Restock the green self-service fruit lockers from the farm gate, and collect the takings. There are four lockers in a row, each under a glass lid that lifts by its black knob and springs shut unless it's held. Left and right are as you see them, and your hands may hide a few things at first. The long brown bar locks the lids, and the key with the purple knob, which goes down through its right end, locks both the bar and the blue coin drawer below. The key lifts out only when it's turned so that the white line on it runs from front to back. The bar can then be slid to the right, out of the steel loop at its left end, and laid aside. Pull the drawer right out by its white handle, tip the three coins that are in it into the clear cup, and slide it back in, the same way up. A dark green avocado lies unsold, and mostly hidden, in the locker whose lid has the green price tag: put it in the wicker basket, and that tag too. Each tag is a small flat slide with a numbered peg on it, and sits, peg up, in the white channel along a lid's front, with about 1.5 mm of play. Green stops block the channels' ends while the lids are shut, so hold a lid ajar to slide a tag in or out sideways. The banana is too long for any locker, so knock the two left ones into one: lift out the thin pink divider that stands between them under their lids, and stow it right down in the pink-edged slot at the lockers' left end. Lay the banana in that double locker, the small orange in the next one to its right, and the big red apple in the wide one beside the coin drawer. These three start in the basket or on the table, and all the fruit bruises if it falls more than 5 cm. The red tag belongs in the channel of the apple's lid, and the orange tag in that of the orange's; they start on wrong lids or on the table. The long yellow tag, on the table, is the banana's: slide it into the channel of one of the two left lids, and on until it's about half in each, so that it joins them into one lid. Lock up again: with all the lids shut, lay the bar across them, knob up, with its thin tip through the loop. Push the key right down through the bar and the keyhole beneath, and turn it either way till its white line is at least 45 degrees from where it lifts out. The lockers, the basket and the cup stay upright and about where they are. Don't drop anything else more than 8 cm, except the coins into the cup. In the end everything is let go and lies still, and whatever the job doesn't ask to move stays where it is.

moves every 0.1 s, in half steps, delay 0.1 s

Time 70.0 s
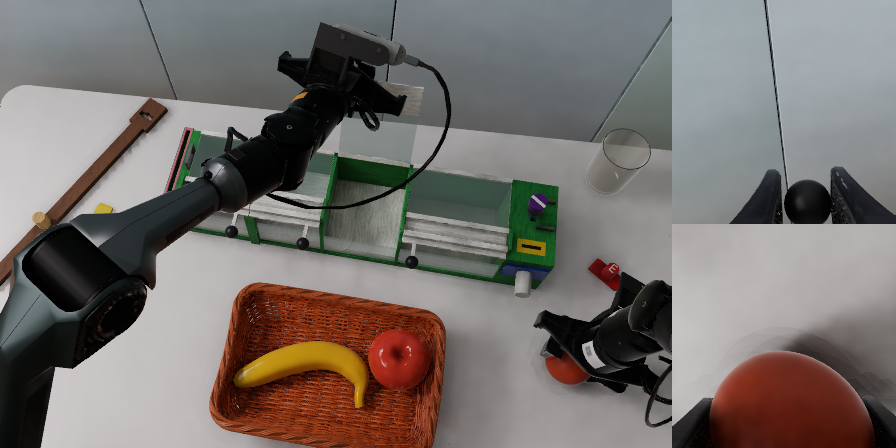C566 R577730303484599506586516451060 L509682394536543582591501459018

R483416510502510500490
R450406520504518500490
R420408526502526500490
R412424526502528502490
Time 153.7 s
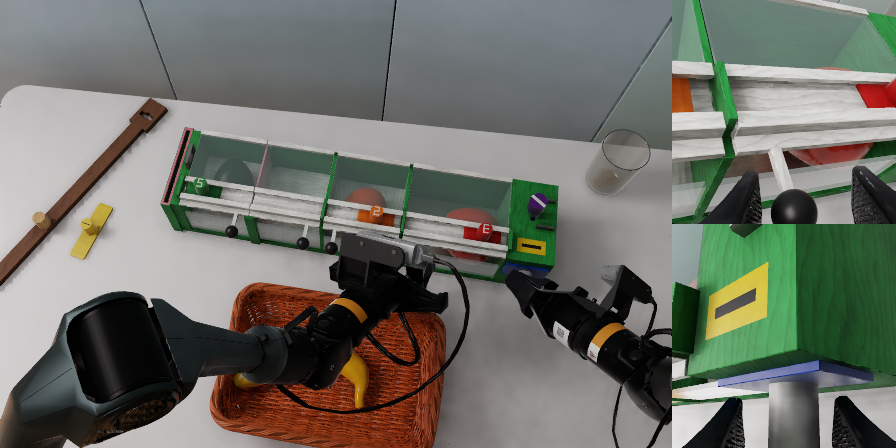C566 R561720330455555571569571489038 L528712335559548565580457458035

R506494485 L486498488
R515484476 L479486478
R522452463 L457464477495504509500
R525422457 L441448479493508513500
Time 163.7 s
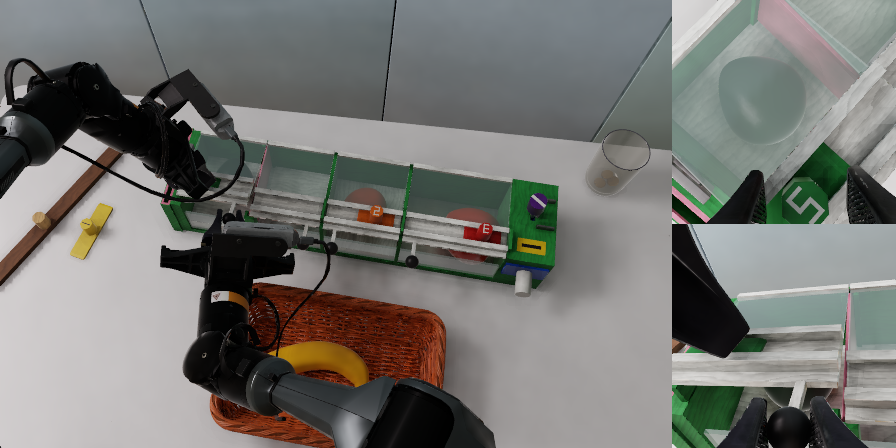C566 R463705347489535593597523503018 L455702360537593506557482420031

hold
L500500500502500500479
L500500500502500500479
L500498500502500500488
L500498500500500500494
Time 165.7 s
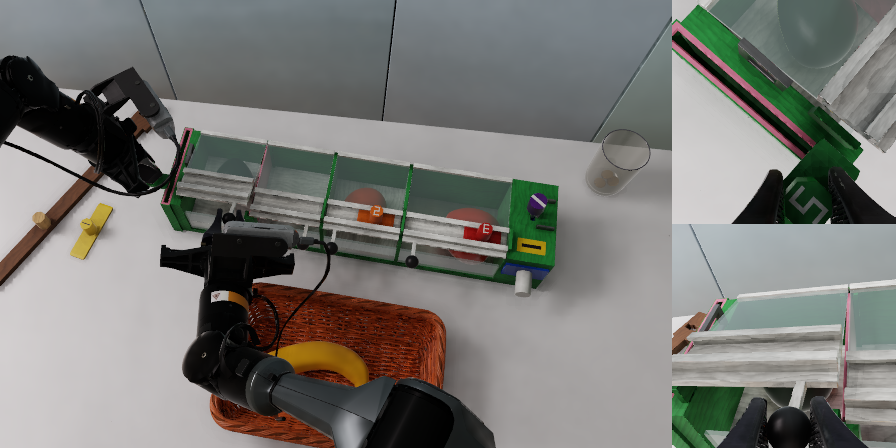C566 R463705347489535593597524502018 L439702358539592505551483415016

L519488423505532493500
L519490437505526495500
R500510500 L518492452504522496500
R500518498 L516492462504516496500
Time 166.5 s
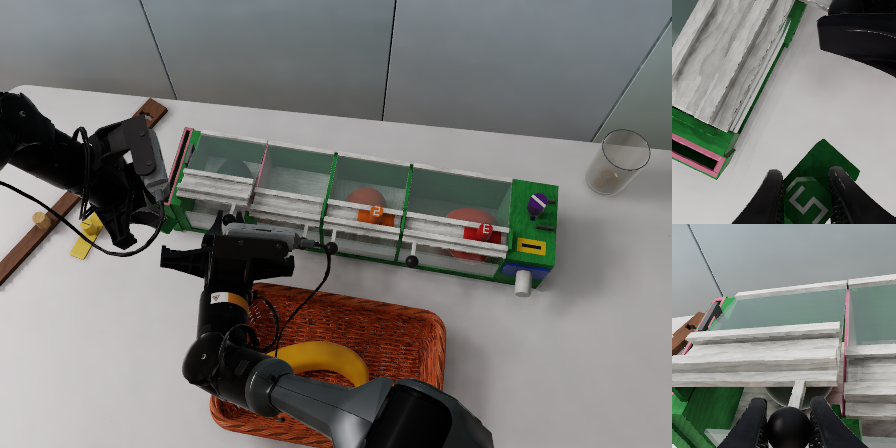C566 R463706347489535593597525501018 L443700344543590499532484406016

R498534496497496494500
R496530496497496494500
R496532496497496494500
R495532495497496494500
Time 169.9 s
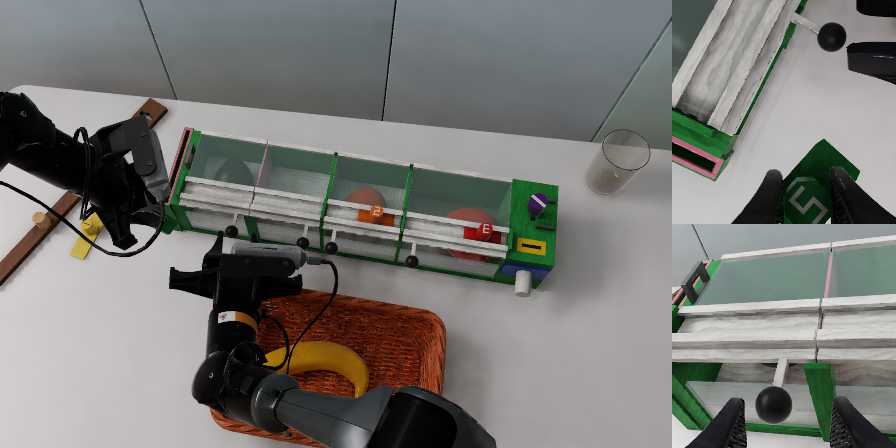C566 R467708340489539591597522502036 L443700343543590499532484406016

R564454476500510502500 L515500488502508498500
R578452479500512500500 L522502483502510498500
R557464487500510502500 L516502486500508500500
R559464491500510502500 L529502476502514500500
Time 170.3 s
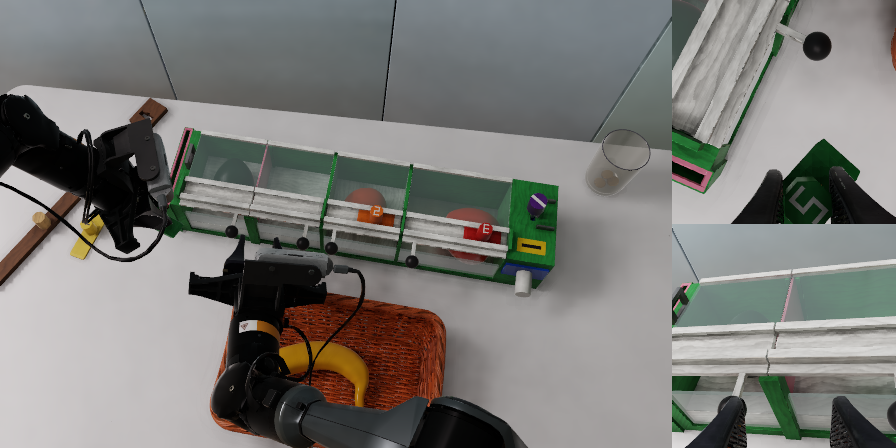C566 R475702336492539592598522499036 L445699342544590498528484405016

R567462490500510502500 L542502467502522500500
R583456488500512500500 L555504455504528498500
R566464492500512502500 L540504467502520498500
R568466492500512500500 L544504465504522498500
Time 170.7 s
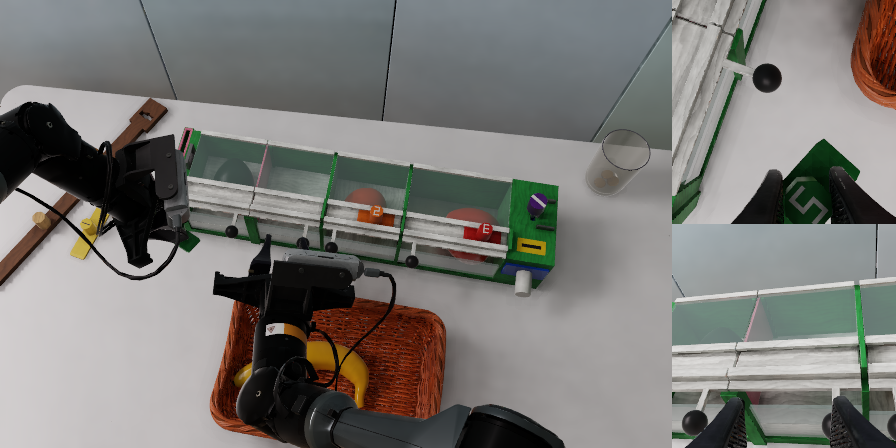C566 R484696334495540592598522496036 L452699336544589493517485403016

R575468489500514500500 L550502462504526498500
R589466487500514498500 L561504453504532498500
R570474494500512500500 L544504467504522498500
R572482492500514498500 L544504465504522498500
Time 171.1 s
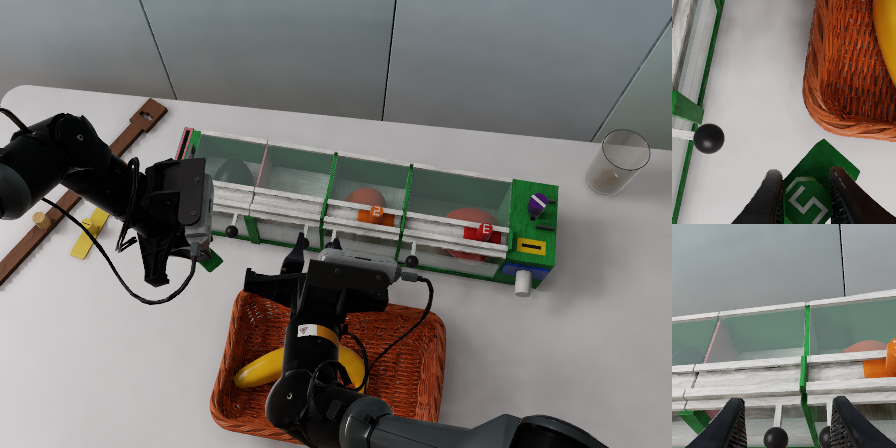C566 R495692333499540592597522491036 L460699330545589488502486401016

R579488489498518498500 L550502462504524498500
R595488485498522498500 L561502453504530498500
R573490489498518498500 L544504467504522498500
R573492487500520498500 L544506465504522498500
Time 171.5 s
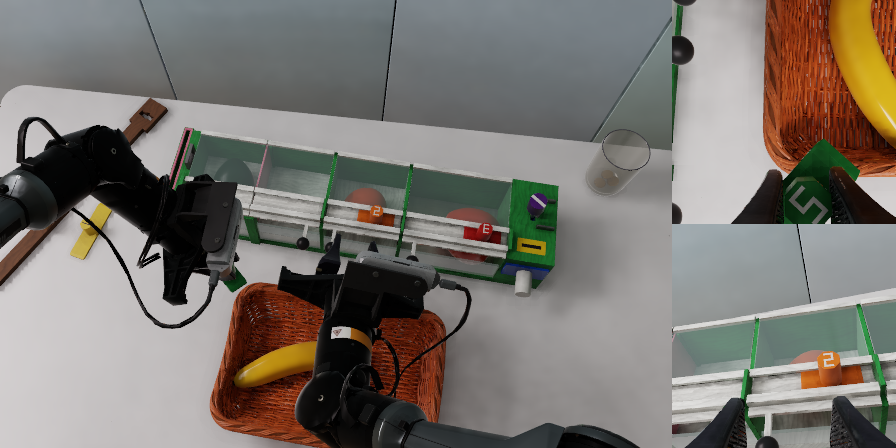C566 R508690331508541591596520483036 L469698322544588482486487402017

R579496487498520498500 L548506462504524498500
R595498483498524498500 L559506453504530498500
R575498487498520498500 L546508464502522498500
R575496487500520498500 L546510464502522498500
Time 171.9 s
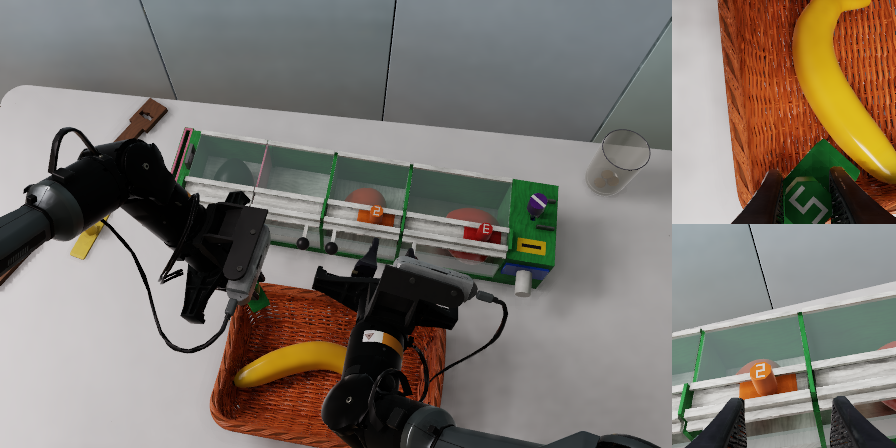C566 R517689329515542590595519475036 L476698317543588478473489404017

R581496484500522498500 L552510464502524498500
R597498483498524498500 L561508457504530498500
R575498485500520500500 L547506470504522498500
R575498485500520500500 L549506470504522498500
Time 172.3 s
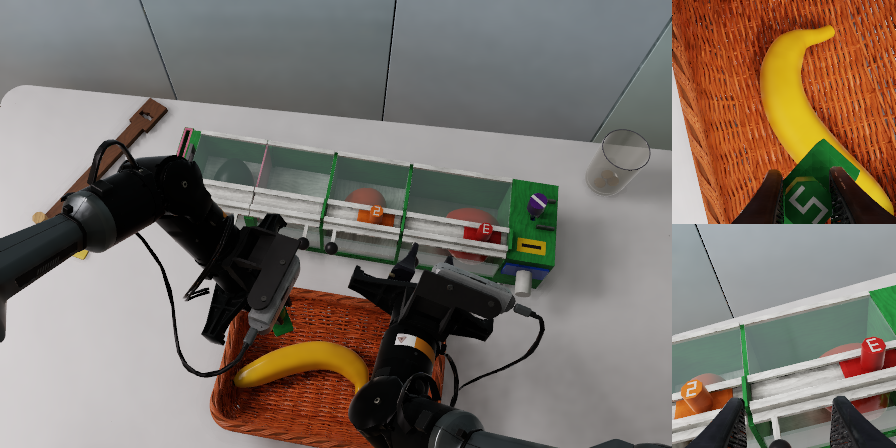C566 R531689327525542587592517465036 L485699308540587472458491410017

R581498484500522498500 L555506467504524498500
R596498481498524498500 L566506458504530498500
R575498483498520498500 L549506470502522498500
R575498483498520498500 L548512466502524498500
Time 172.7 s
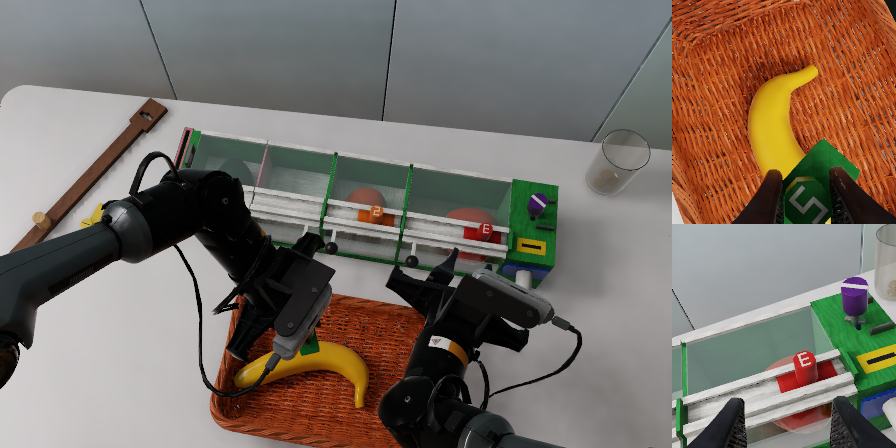C566 R542689324534543584589516456036 L494699303537587469446493416017

R579498483498520498500 L554520461502526498500
R586498480498522496500 L559524455502530498500
R572498481498518496500 L561538455502530498500
R555498485500514496500 L558550459502528498500
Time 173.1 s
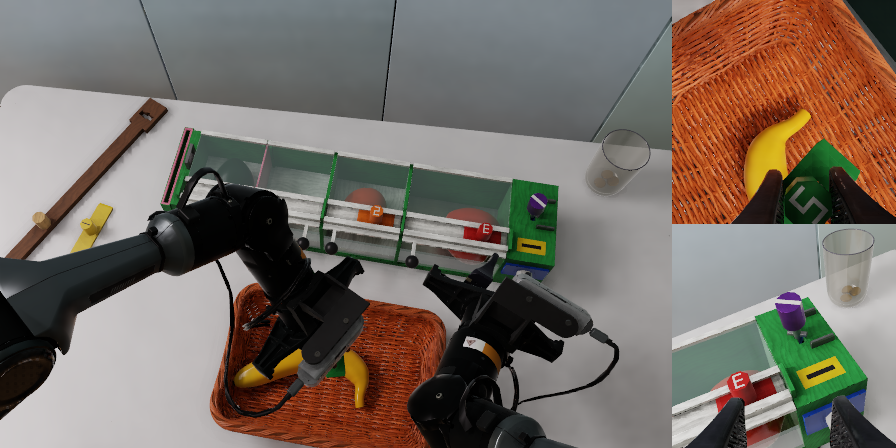C566 R552689323540543581585515449036 L501701297534587464435494424017

R543500489500512496500 L558560461504528498500
R531498490500508498500 L544546477504518498500
R521496493500506498500 L542550479505516495500
R513496494 L544554481504516496500
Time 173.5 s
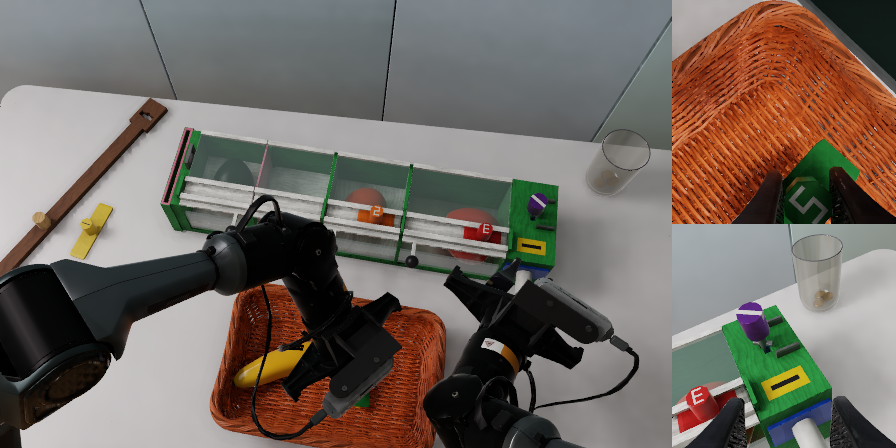C566 R558689321544543578582514445036 L509710290529587460424495435017

R511498495 L546560478504518496500
R509498495 L536548482504514498500
R509498495 L525544489504508498500
R510498497 L520542496504504498500
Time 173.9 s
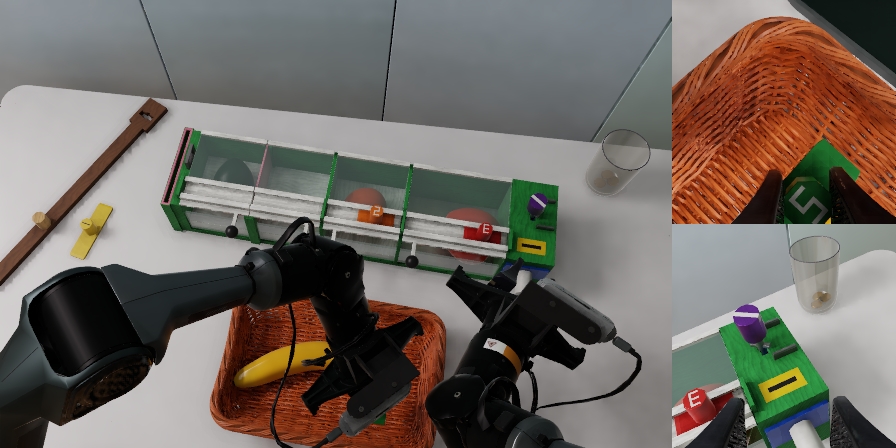C566 R558689321545543578582514445036 L514717286526587458419496441017

R508500497 L516542498
R504500498 L514538498502502498500
L512532499
L508522499
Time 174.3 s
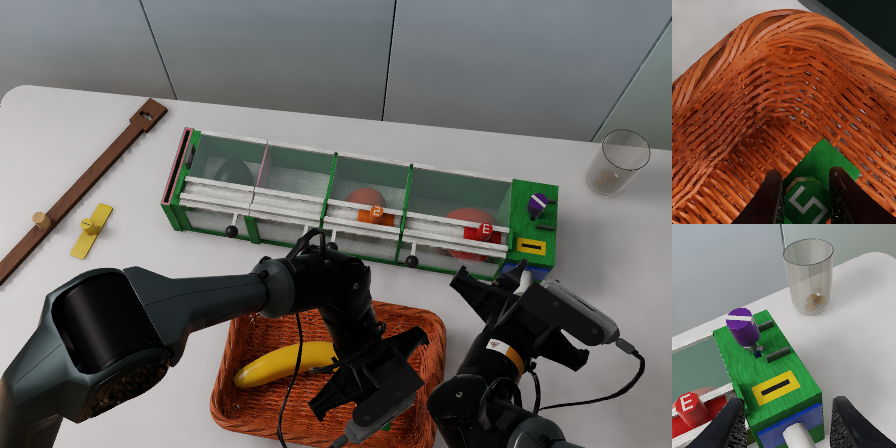C566 R559689321546543578582514444036 L515722285526587458418497442017

L508520501
L506522501
L506526501
L506526501
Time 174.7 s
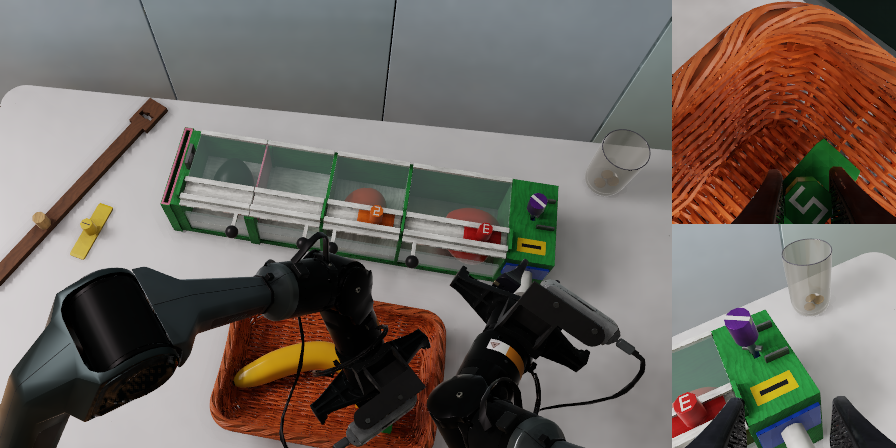C566 R559689321546543578582514444036 L516725285527587458418498443017

L504522500
L502516500
L502512500
L500512500
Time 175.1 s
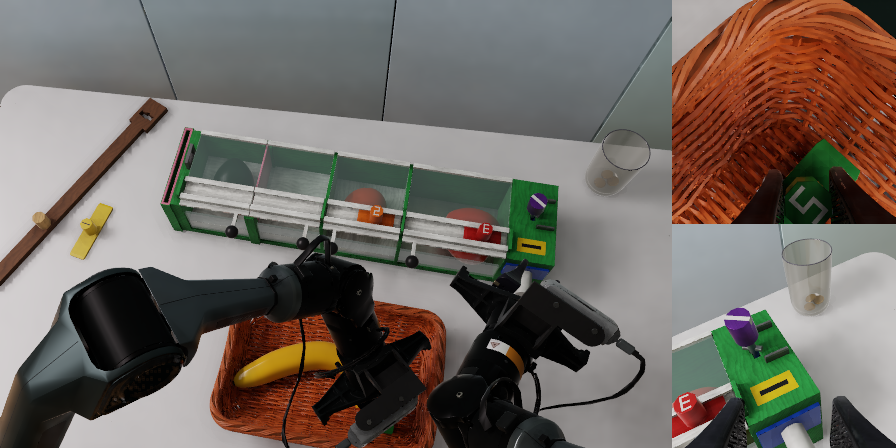C566 R559689321546543578582514444036 L517726285527587458418498443017

L500512500
L500510500
L500506500
hold
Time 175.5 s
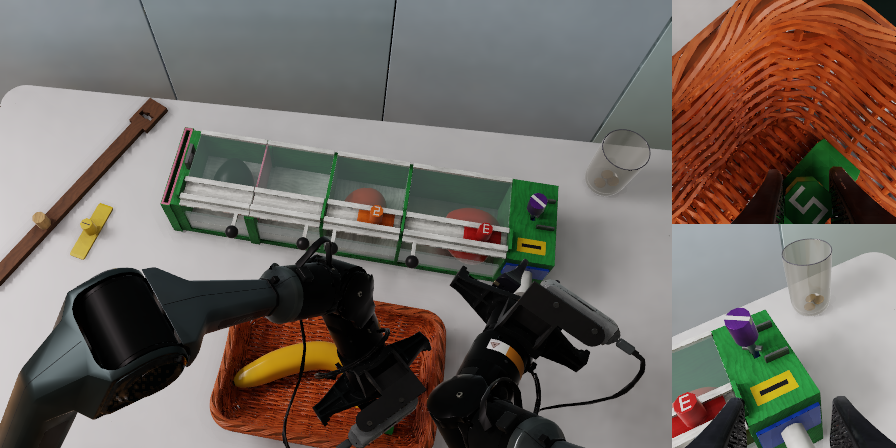C566 R559689321546543578582514444036 L517728285527587459418498443017

hold
hold
L500500500500502500514
L500500500500502500514
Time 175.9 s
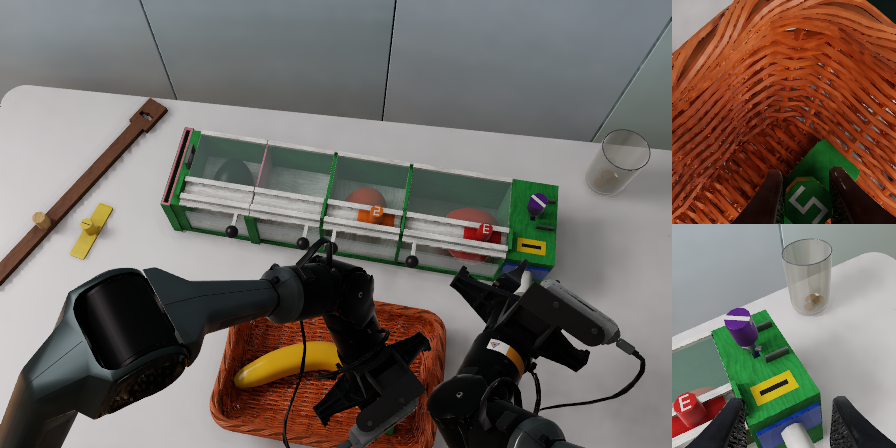C566 R559689321546543578582514444036 L517728285527587459418498443018

L500500500500502500510
hold
hold
hold
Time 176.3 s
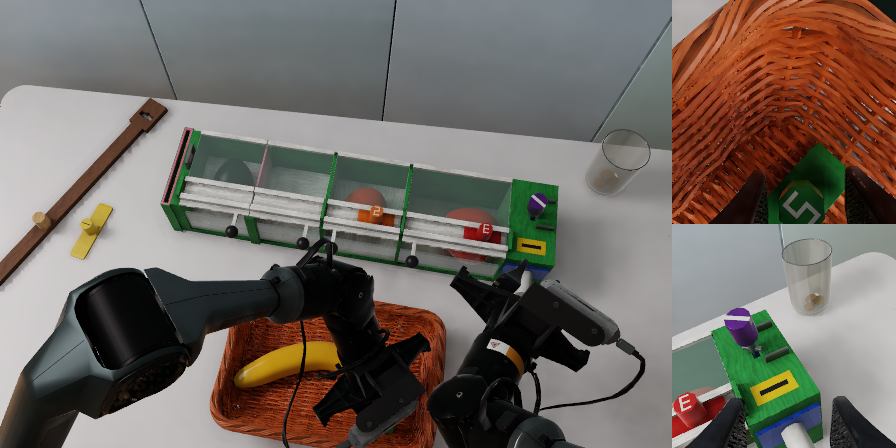C566 R559689321546543578582514444036 L517728285527587459418498443029

hold
L496484502
L493470505500498500500
L482454516500490500506
L471440528502480500506
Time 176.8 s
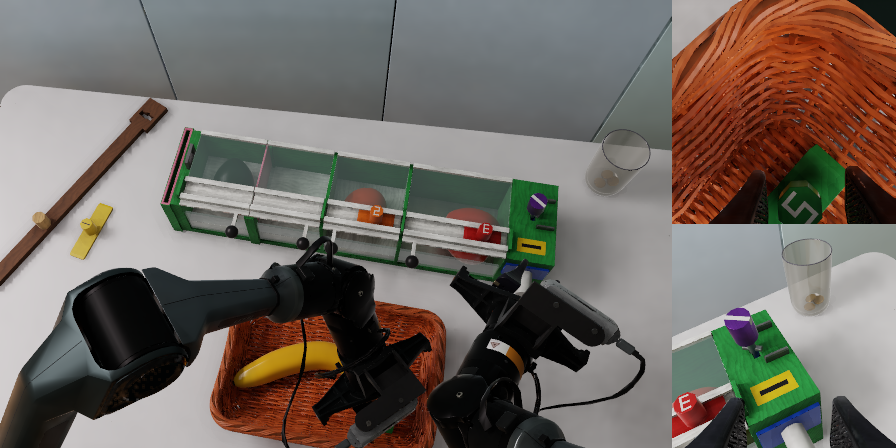C566 R559689321546543578582514444036 L517725285527587459418499443032

L452450536500466500500
L436466542500456500500
L433478546500448500500
L437480550502444498500
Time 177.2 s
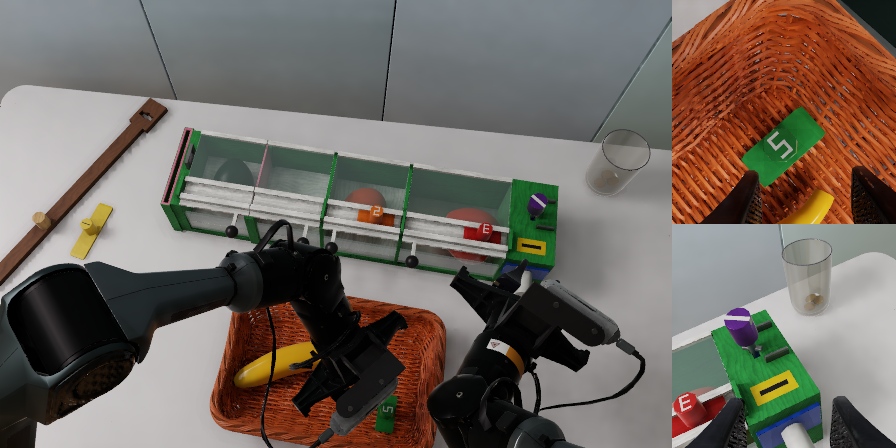C566 R559689321546543578582514444036 L509718289533587463427499432035

L439480549502442498500
L439480549502442498500
L437480550502442498500
L437480550502442496500
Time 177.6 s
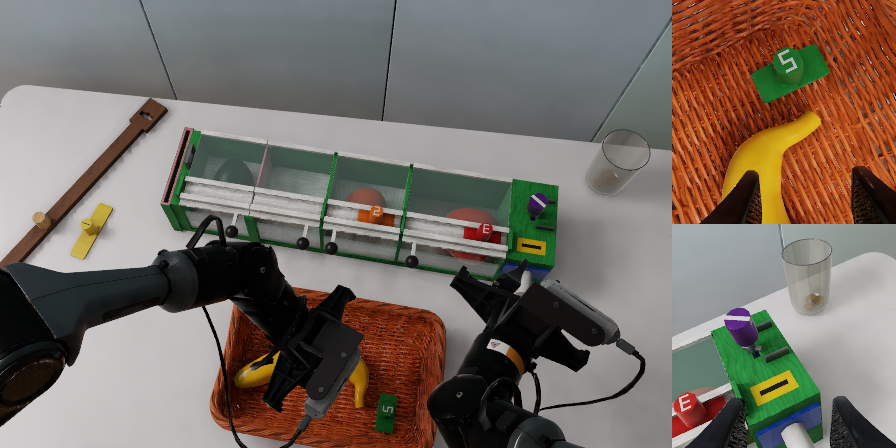C566 R559689321546543578582514444036 L500715295542587475449500414035

R484500504500496500500 L437482550502442496500
R469500508500492500500 L435482550502442496500
R441498513500486500500 L441484547502448498500
R419500516500480500500 L445484543502452498500
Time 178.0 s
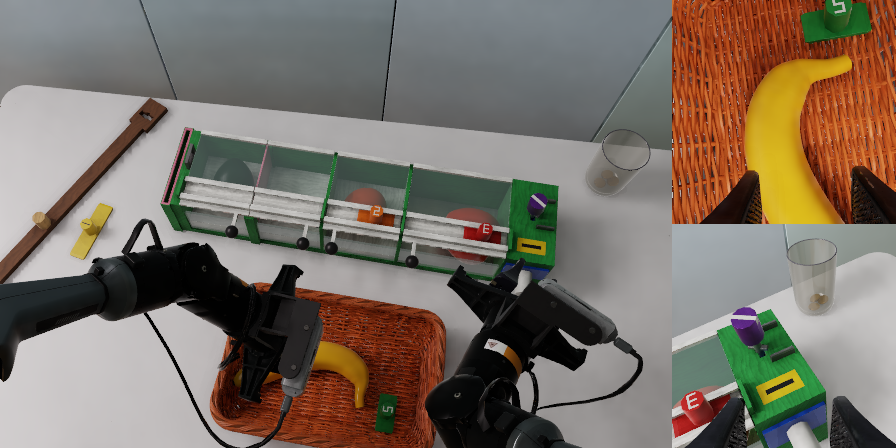C566 R557688321544543579583514446036 L490712302549586489475502403035

R413502516500478500500 L452486536502458498500
R411504517498478500500 L454488534502460498500
R407506517498478498500 L456490533500460498500
R399506518498476498500 L454490534500460498500
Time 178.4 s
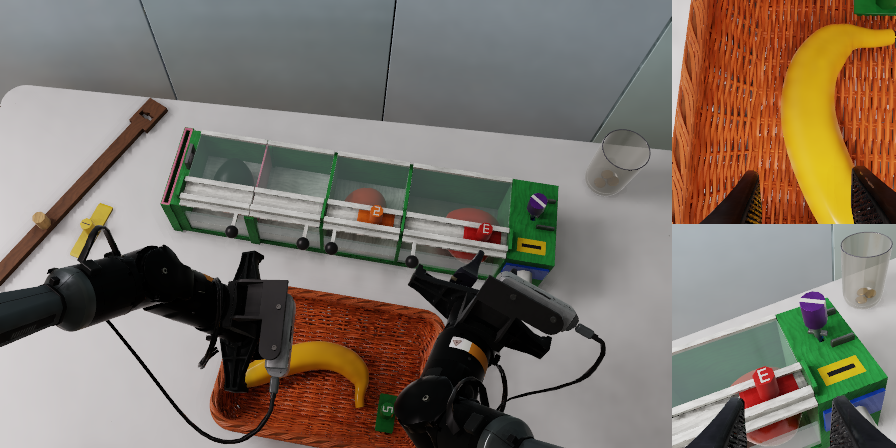C566 R543688324535542584588515456036 L483709307551586501497503400035

R423508513498480498500 L463492527500470500500
R423508513498480500500 L463492525502470500500
R417506514498478500500 L459492527502468500500
R401506518500474500500 L453492530502464500500
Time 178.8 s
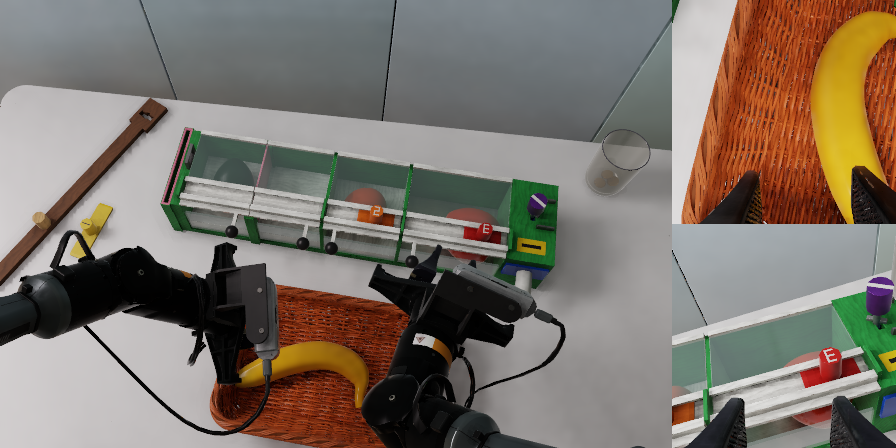C566 R531688326527543586592515464036 L478708310551585508512503401035

R421506513500478498500 L461494527502470500500
R419506514500478498500 L461494527502470500500
R413506514498476498500 L457492527502468500500
R401506516498474498500 L451490530502466500500
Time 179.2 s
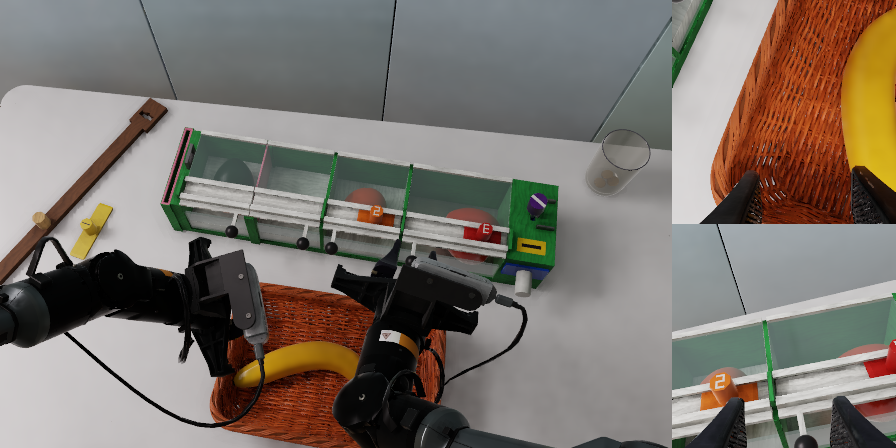C566 R521688328519543588595515472036 L474706313550585515525503403035

R421506511500478498500 L461494525502472500500
R423516511500478498500 L459496525502470500500
R419526514500478500500 L455496525502468500500
R409534515500476500500 L451496530502464498500
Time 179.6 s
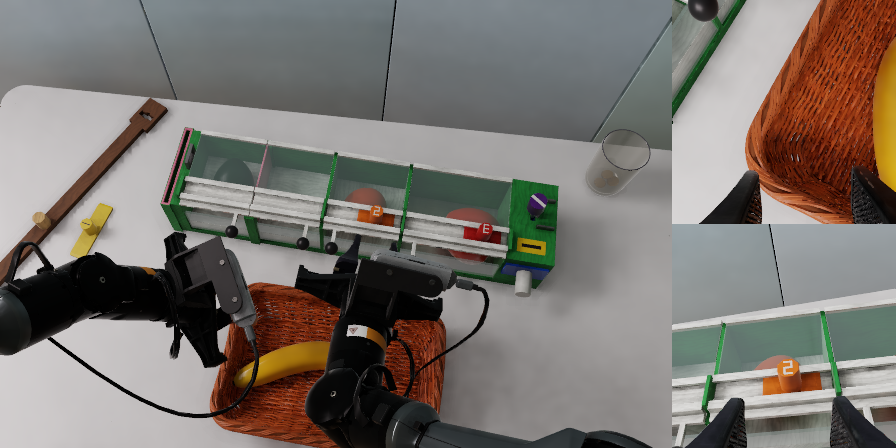C566 R509689330511543590597514482036 L469705316548585522538502408035

R411548513500478500500 L449500530502462498500
R417560512500480502500 L451504530500462498500
R423570511500482502500 L451506530500460496500
R444550507498486504500 L462504523502472498500
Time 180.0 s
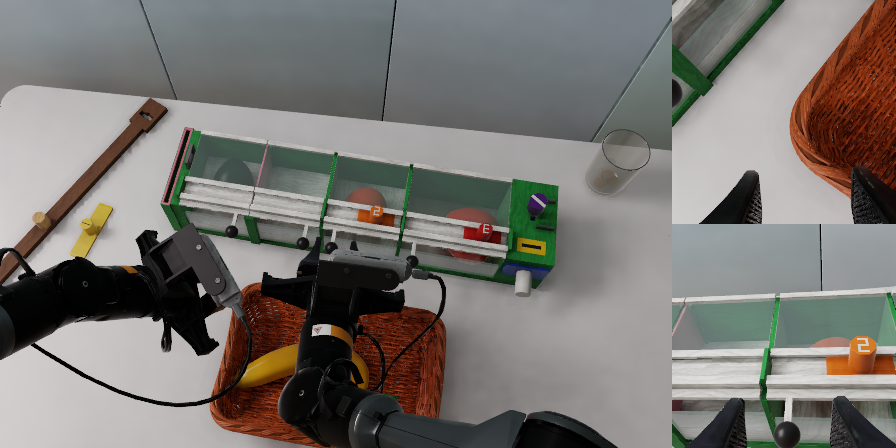C566 R498697333502542591599512492036 L462705320544585530554501416035

R449552514498488504500 L457508525502466498500
R450556524500488502500 L449510530500458496500
R458550523500490502500 L455508527500462496500
R473546531498492502500 L447510532500458496500
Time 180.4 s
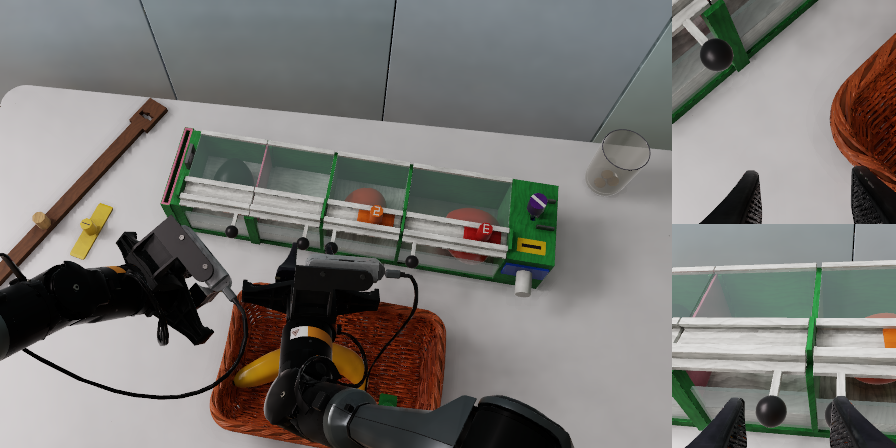C566 R490705335496543590599513498036 L457707324540584536566500425035

R485542542 L442514535500454496500
R491536541 L432518538500446496500
R492530533 L426522541500442496500
R492520517 L422522541500442496500
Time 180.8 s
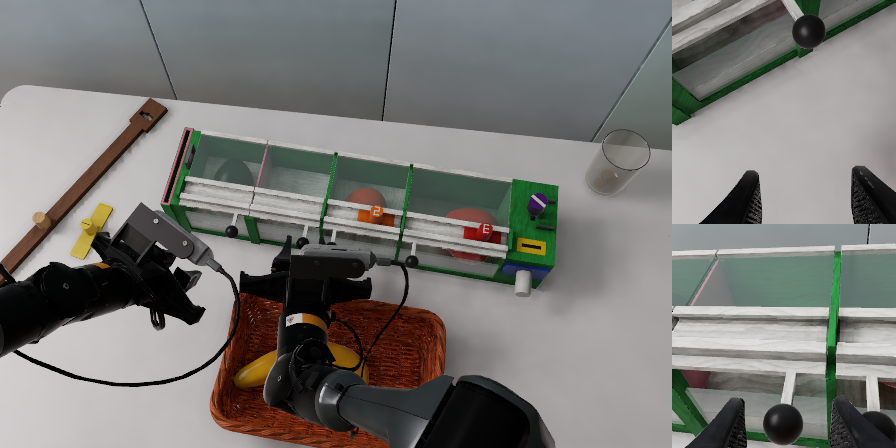C566 R489711341495543590599513499037 L450708329533584544581498442035

R491512509 L420522540498442496500
R493508505 L420524540500442498500
R494506503 L420524540500442500500
R494508503 L416524540500442500500
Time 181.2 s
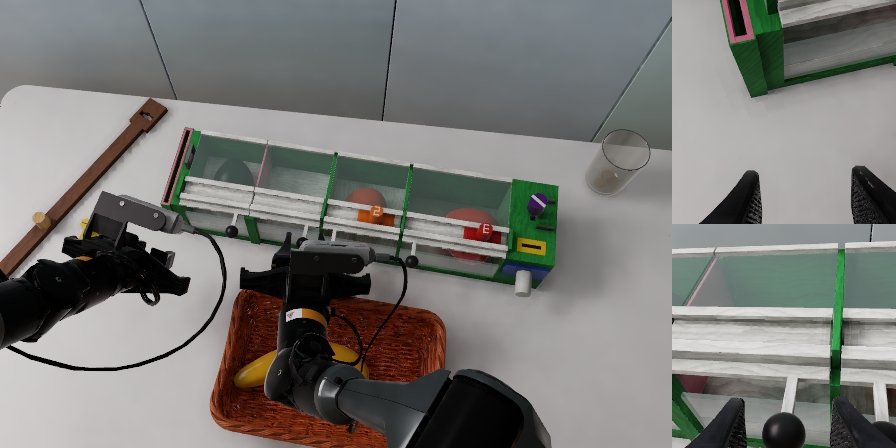C566 R488712342494543590599513500037 L438712336519584552596496471035

R494508503 L416522540500442502500
R496506502 L417518544502444504500
R496504500 L413516549504444504500
L415516546507446505500
